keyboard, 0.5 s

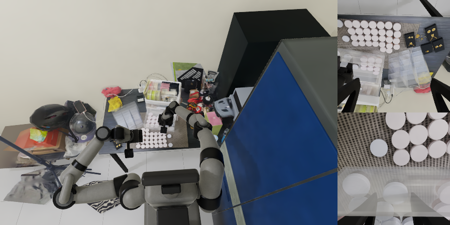R -38 1155 632, 1 100 0, -99 1 14, 41. L -225 938 432, -3 95 31, -100 0 -9, 89. Camera 1255, -1 84 54, 100 2 0

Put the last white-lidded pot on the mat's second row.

R> f6 x18
